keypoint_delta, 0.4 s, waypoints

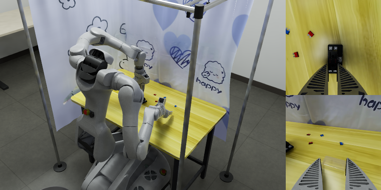R 162 1209 1564, 30 56 77, 93 0 -36, 76. L -24 1201 1753, 0 100 0, -76 0 -65, 27. Camera 1239, 0 56 83, 100 0 0

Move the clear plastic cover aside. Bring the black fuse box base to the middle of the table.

R500505502502498498493499503 L504505494503501502496501496
